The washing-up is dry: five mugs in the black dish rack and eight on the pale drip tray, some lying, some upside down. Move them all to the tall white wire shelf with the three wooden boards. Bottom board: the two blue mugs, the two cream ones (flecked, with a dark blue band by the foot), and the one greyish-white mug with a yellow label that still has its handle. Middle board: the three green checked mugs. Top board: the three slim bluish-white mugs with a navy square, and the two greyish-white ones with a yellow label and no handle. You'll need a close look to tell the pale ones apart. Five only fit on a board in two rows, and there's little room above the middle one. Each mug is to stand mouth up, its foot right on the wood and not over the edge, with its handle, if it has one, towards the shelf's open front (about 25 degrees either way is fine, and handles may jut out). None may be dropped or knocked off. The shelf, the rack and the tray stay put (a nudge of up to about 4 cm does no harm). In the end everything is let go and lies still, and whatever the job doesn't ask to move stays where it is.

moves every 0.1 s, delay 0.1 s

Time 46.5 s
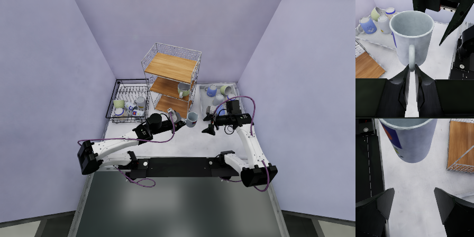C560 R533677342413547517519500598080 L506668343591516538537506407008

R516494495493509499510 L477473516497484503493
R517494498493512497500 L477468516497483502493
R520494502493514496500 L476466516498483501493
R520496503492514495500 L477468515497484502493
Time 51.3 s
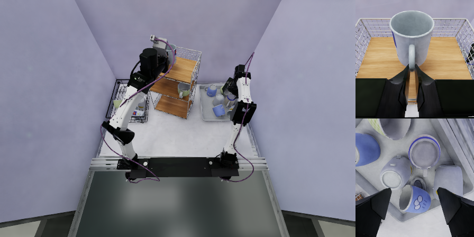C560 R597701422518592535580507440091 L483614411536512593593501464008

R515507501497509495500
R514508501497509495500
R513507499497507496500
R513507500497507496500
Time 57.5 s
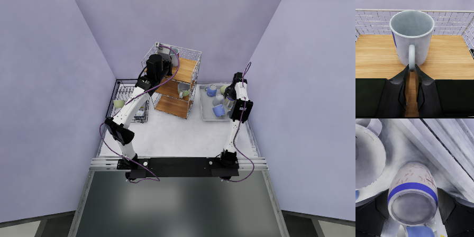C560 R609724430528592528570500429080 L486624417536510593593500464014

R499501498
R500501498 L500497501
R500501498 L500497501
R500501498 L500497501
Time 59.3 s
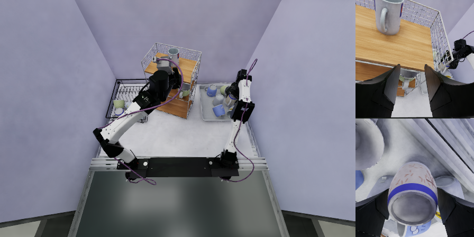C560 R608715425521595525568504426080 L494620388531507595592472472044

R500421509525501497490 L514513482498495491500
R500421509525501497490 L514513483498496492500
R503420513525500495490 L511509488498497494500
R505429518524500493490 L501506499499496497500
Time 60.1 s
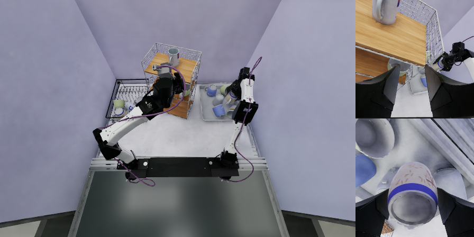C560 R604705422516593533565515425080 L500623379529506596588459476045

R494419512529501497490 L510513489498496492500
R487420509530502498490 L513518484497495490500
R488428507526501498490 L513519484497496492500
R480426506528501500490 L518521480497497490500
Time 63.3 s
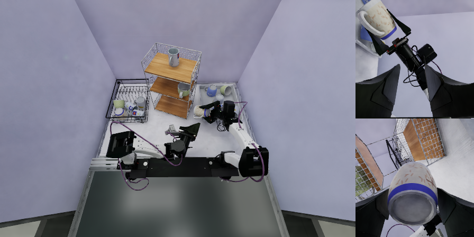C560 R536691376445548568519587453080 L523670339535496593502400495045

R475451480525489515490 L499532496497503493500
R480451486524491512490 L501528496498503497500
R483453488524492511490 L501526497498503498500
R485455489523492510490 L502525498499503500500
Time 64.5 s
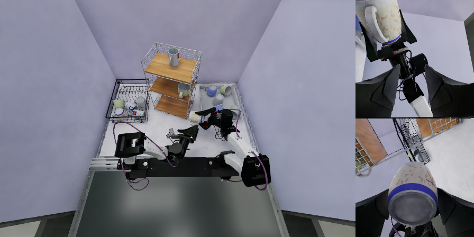C560 R528691366431535563507590457080 L523676340537493592484401499045

R493459496522496505490 L501523499500501507500
R495460498521496504490 L501523498500501508500
R495461498521497504490 L501524498500501508500
R495461498521496504490 L501524498500501508500
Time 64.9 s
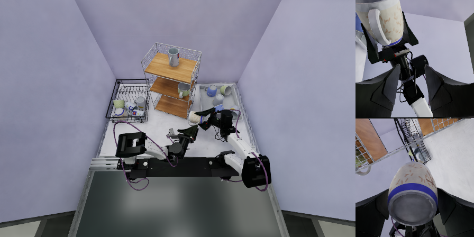C560 R527690365430534563506590458080 L523676340537493592483401499045

R495463499520497503490 L501522498500501507500
R496469500517497503490 L501514498500501505500
R497478502513499502490 L501505499
R499485504509500501490
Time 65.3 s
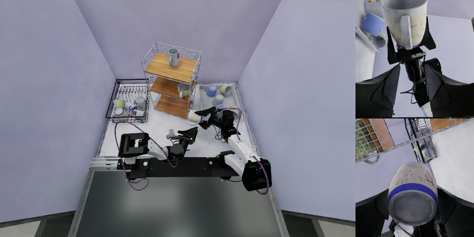C560 R526684364427525564505595468080 L523682340538495592489401499045

R500490504506501500490
R501494504504501500490
R501496503
R501498503
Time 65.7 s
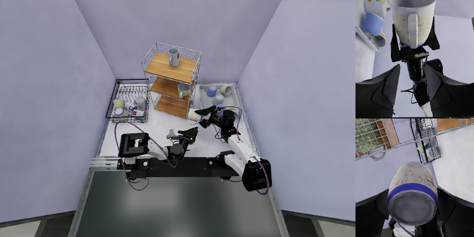C560 R526681364426520565504597474080 L523682340539495592489401499045

R501500502
R501501502
R501501502
R501501502
R501501502
R501501502
R501501501
hold
L503499507499503501500
L506498514499506500500
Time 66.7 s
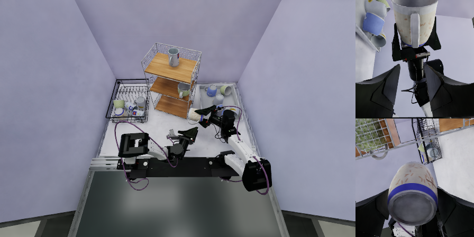C560 R526680364427519565504597475080 L523683340539495592490400499045

L508496520499506499500
L507490521499504496500
L508486516499504495500
L509483511499503493500
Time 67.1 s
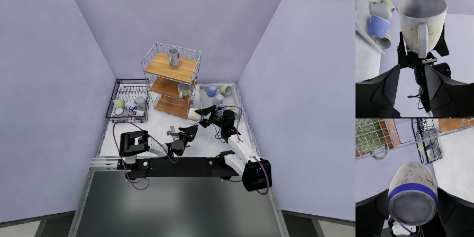C560 R526681364427520565504597475080 L524686346542498591495400500045

L509482510499502493500
L507482511499501492500
L506483511499500493500
L505484512499499493500
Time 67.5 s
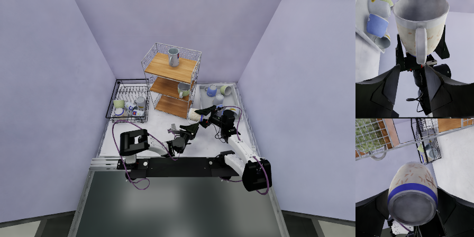C560 R526681364427520565504597474080 L526685348544499590495400501045

L504485511500499493500
L504486508500499493500
L503488506500499494500
L503489505500500494500
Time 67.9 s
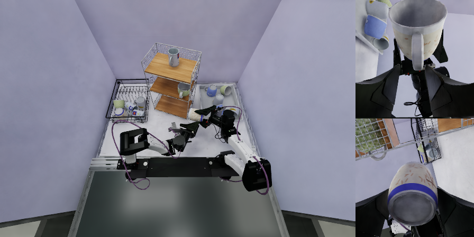C560 R526681364427520565504597474080 L526684350543498590494400501045

L503489504500500494500
L503490504500500494500
L503490504500499494500
L502490504500499495500
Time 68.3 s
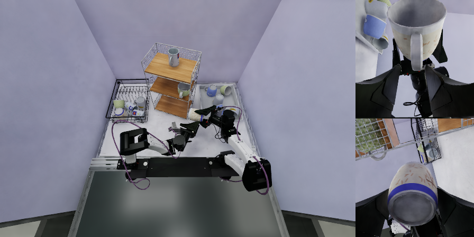C560 R526681364427520565504597474080 L526683350544498590493400501045

L501492503500499495500
L500495502500499497500
L499497501
hold
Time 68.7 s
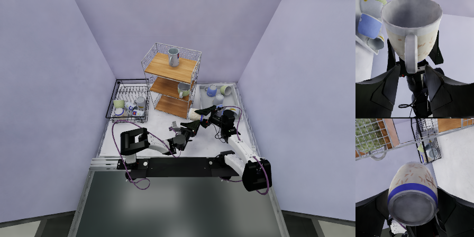C560 R526681364427520565504597474080 L527681351543496590489401501045

hold
hold
hold
L499501500499500500460
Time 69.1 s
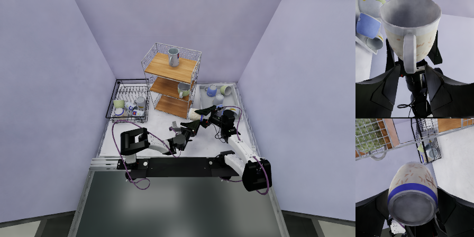C560 R526681364427520565504597474080 L527681351543496590488401501045

L500501500500500500460
L500501500500500500468
L500500500500500500488
L500500500500500500488
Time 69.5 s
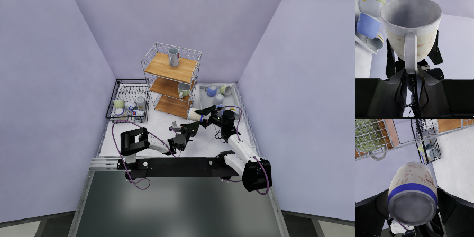C560 R526681364427520565504597474080 L527681351543496590488401501013

L500501500500500500488
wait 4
R500499501501500500514
R500499501501500500512
R500499501501500500512
L499498500
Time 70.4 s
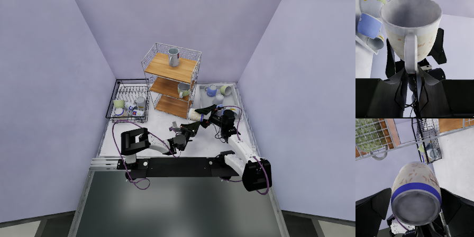C560 R526680364427520565504597475090 L527682351543496590489401501013

L499497500
L499497500
L499497500
R506505491498499500500 L497496500501500503490
R512509483496498499500 L494494500502500506490
R521506473496498498500 L490494500503500510490
R528506466496497498500 L485496501505499514490
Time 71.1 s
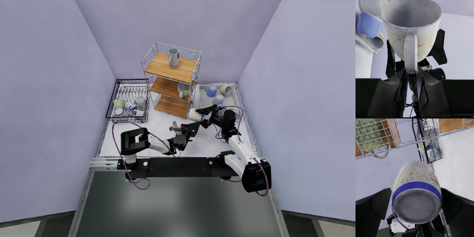C560 R529678363428518566504597478091 L527680351544496590490401501013

R532509477495498491500 L480501502506499519490
R533514490493499484500 L477505502508499522490
R529517507490499479500 L478505501508500523490
R527522516488498477500 L479499501509500520490
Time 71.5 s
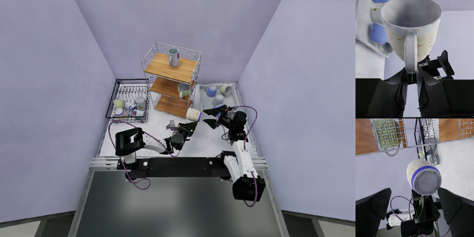C560 R540673361433520572512598485092 L522684352543501590507400497013

R518529512487497481500 L485492499508501514490
R515535513486497480500 L485492500508502514490
R515539514485498478500 L484495501508502516490
R515538517486497475500 L481497502509502518490
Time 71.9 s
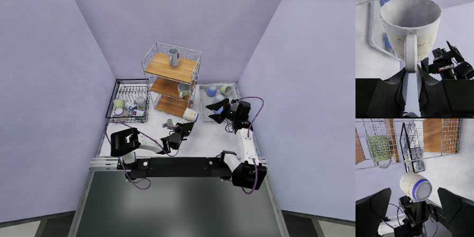C560 R546675369439535571531593481092 L517686353542503591525404492013

R514542518485497473500 L480498503510502519490
R509547511484495472500 L480499504510503520490
R508548506483494472500 L481500504510503520490
R510546504483494472500 L480500505509503521490
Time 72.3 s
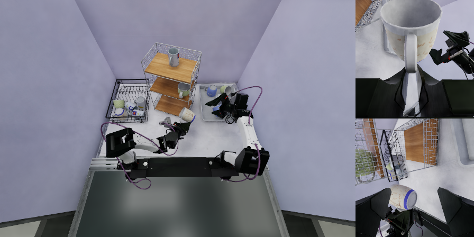C560 R550680379448552567553582478092 L511690355542507590544412486013

R512544503483494472500 L480501505509503520490
R514543501482494471500 L479501506509503520490
R515541499482493471500 L478502506510503520490
R517539497481493471500 L478503507510503521490
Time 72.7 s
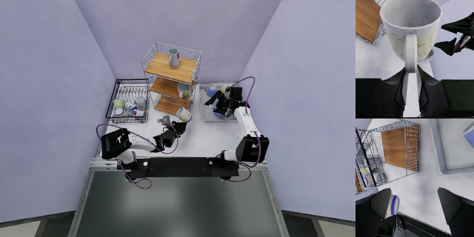C560 R552687386460568561573564476092 L505693357542511590562424480013

R519538495481493471500 L478502507510503521490
R521537493480493471500 L479501510510503520490
R521536491480493471500 L479500511510503519490
R522535490479492470500 L482502515510503519490
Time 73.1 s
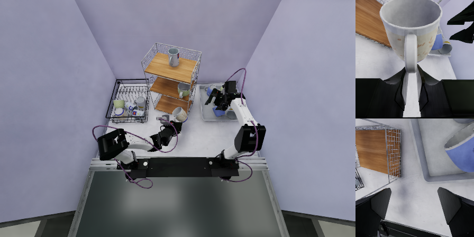C560 R556693393478582553589539478092 L497699361541515590578443474013

R521534488479492470500 L484503518509503519490
R522532487479492470500 L488505525510503519490
R522531485479492470500 L492510532510502519490
R523528484480492471500 L498515537509502518490
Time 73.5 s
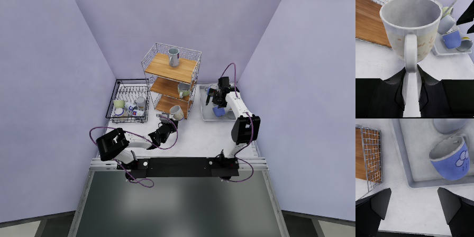C560 R559698397494588546597517481092 L492703366538519591587460472013

R522526484480493473500 L505510541510503514490
R520523482481494476500 L512494538512504507490
R520521482481494477500 L517484541514504502490
R520521482481494477500 L519481543515504501490
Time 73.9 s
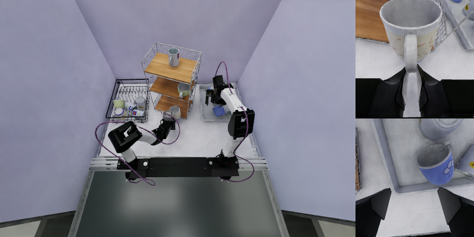C560 R563703401512591539599493488092 L488717377533527590594482471013

R518519482482494478500 L518482542515504500490
R518520483481494477500 L517485544515504501490
R519519484481494476500 L516487544515504501490
R518517484482495478500 L517484541515504500490
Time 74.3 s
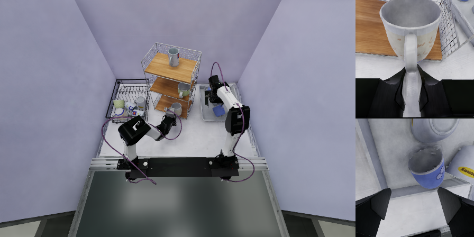C560 R566706403524591535597476494092 L490722389532526591595491469013

R519517484481495478500 L517483541516504499490
R519516482482496479500 L516480537516504498490
R518514483482496480500 L515481535515504498490
R515512479484497483500 L512479525512503497490
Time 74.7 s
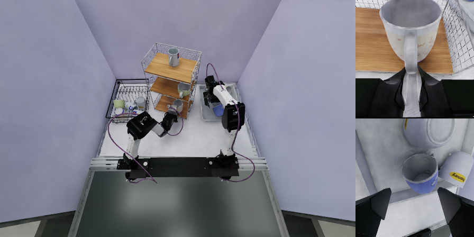C560 R568709406534589531593464499092 L492725398533522592594496467013

R514511479484497485500 L511481521511503498490
R513510479485498486500 L510482518510503498490
R512510480485498487500 L511483519510503498490
R511511480485498487500 L509484519510502498490
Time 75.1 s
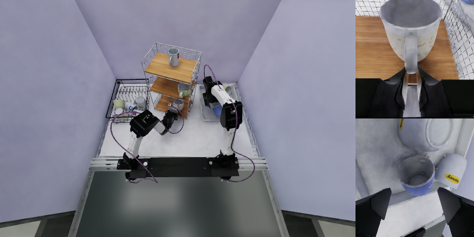C560 R569711407541586529590456503092 L493726404535519592594499465013

R510510478485498488500 L508484515509502498490
R510509478486498489500 L508485514508502498490
R510508478486499490500 L507486513508502498490
R510508479486499490500 L507487514508501498490
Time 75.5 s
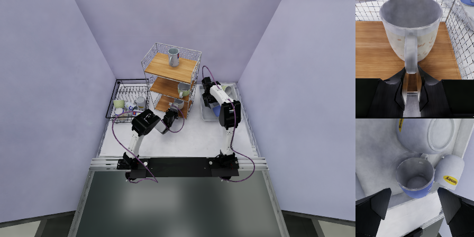C560 R570712407544585528588453505092 L494726407535517592594501465013

R509509479486499490500 L506488513507501498490
R509509478486499491500 L506487510507501498490
R508507476487499491500 L505487508506501498490
R508506476487500492500 L505486506506501498490
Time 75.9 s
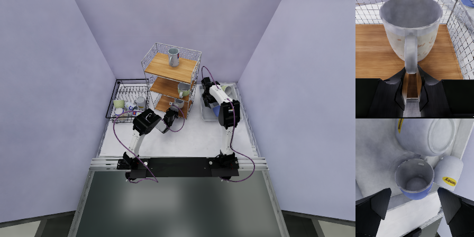C560 R570713408546585527587451506092 L494727408535516592594502465013

R508505477488500492500 L505486506505501498490
R508506477487500493500 L505487506505501498490
R507506478488500493500 L505486506505501498490
R506505481490500495500 L504487505505501497490
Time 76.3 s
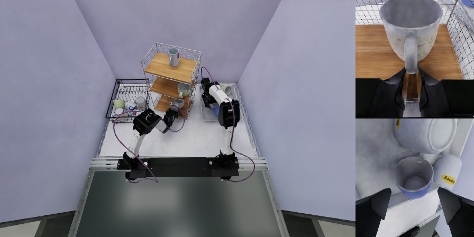C560 R571713406548584525585449508092 L494727409535515592593502464013

R505502485493500497500 L503487504505501497490
R504500489495500498500 L503487503504501497490
R503500492497500499500 L503487503504500497490
R501500495 L503489502503500497490
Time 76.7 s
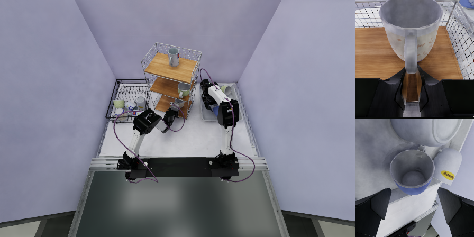C560 R572714403551584519583446511092 L495726409536514592593503464013

R501501497 L502492501502500498490
L501495500
L500498500
hold
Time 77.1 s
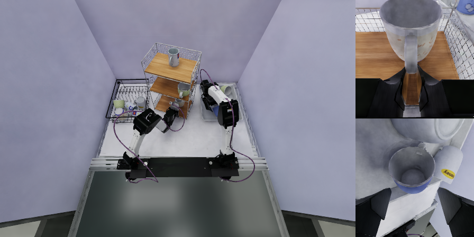C560 R572715402552584518583446512092 L495724410536511593593502464013

R499498502
R499498502
R499498502
R499498502
R499498502
R499498502
R499498502
R499498502
R499498501
R499498501
R500498501
R500498500
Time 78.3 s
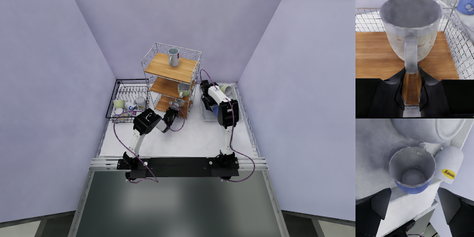C560 R572715402552584518583446512092 L495724410536511593593502464013

R500498500
R504506501500500502500 L503500508
R508515501 L506500516498499501490
R511521501499501502500 L510500524
R511522500499501503500 L510504526499500500490
R509518502499501503500 L507514519
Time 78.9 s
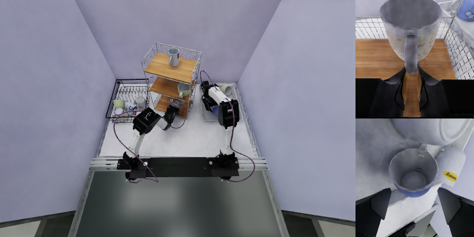C560 R574717402552584518583446512092 L497720415535509593593501464013

R507518502 L503529510496501502490
R505516502 L501531505496500503490
R504515501 L501529501497500502490
R504516501 L501526499497500502490
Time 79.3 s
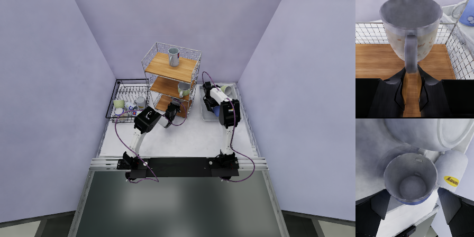C560 R576720403551584519584446511092 L498721419535509593594501465013

R505516501 L502520499
R505517500 L502514499
R506519498497500501500 L502513499
R505519498496500501500 L502513499
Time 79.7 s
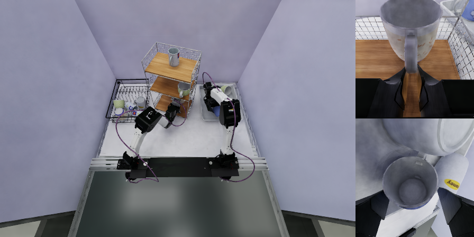C560 R577722403551584520584446511092 L498724419535511593594501465013

R505519498496500501500 L502513499
R504517498496500502500 L502509499
R503517498496501501500 L503503499
R503516497496501501500 L503500499
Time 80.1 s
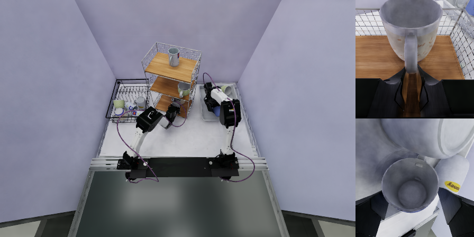C560 R578723404551584520584447511092 L498727419535512593594502465013

R502516497496501501500 L502500499
R502516497496500501500
R502516497496500501500
R502515496496501501460
R501513497496500501460
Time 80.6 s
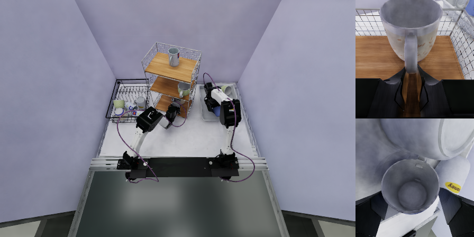C560 R579724404550584520584447511088 L498727419535512593594501465013

R500510497497500500460
R500510497497500500460
R500509497497500500460
R500509497497500500490
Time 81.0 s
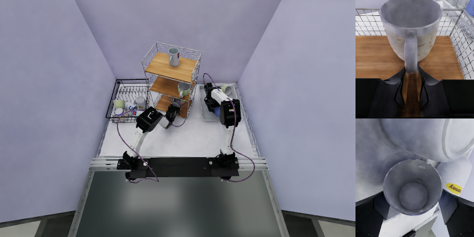C560 R579724404550584519584447511085 L498727419535512593594501465013

R500509497497501501490
R500509497497501501490
R500509497497501501490
R500509497497501500490
R500509497497501501490
R500509497497501500490
R500509497497501501490
R500509497497501501514
R500509497497501501507
R500509497497501500507
R500505498
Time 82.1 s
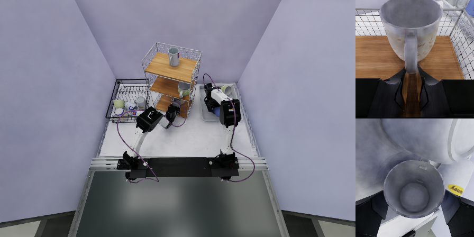C560 R579727403550585516584448513091 L498727419535512593594501465013

R498497499
R498494500
R498493500
R498494500
R498494500
R498494501
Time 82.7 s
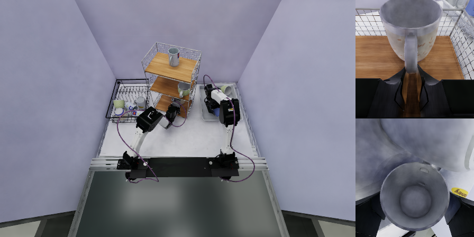C560 R580728403551585515584448513091 L498727419535512593594501465013

R498494501
R498494502
R499494502
R499494502
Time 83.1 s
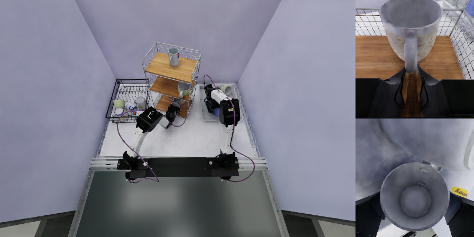C560 R580728403551585515584448512091 L498727419535512593594501465013

R499494502
R499495502
R500497502
hold
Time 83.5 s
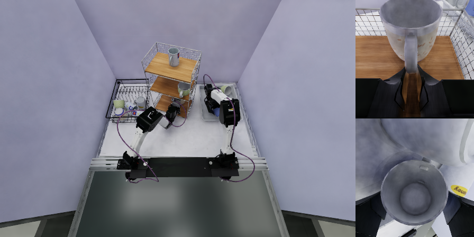C560 R579727403551585516584448512091 L498727419535512593594501465013

hold
hold
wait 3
R501500501500499500460 L500500500500500500514
R501500501500499500460 L500500499500500500514
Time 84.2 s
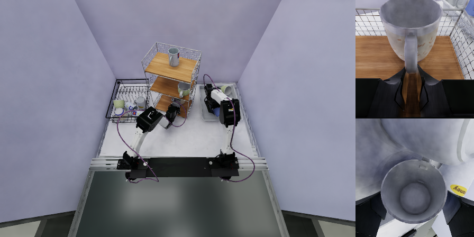C560 R579727403551585516584447512088 L498727419535512593594501465013

R500501501500500501460 L500500500500500500513
R500501501500500501460 L498509497497500503500
R500501501500500501460 L496515496495500504500
L496515496495500505500
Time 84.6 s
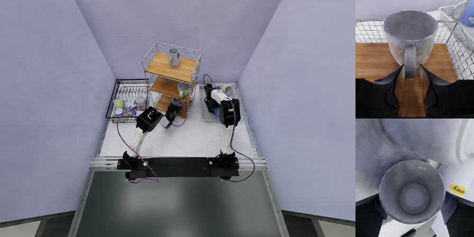C560 R579727403551585516584447512085 L499723420535506593594499465026

L496515496495500504500
L497514496495500504500
L497511497496500503500
L497508497497500502500
